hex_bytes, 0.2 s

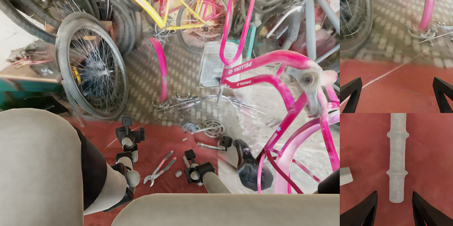R 107 830 364, -13 92 36, 94 -1 35, 41. L -197 685 550, 1 35 94, 100 0 -1, 90. Base. Camera 848, -1 72 69, 100 1 0

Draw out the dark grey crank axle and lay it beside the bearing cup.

89B82B78F7E58117F858F80A7F680080B80C80101E800800800
